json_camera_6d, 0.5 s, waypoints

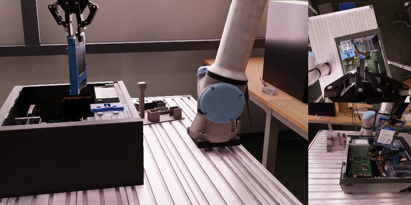R -216 -182 1068, 0 96 28, -100 -2 7, 21. Camera 486, 0 -96 -28
{"arm": {"position": [-0.216, -0.182, 1.068], "rotation": [-0.070, 0.279, -0.958, -0.998, -0.017, 0.068], "gripper": 0.021}}

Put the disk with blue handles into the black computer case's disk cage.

{"arm": {"position": [-0.314, -0.126, 0.950], "rotation": [0.176, 0.273, -0.946, -0.984, 0.045, -0.170], "gripper": 0.000}}
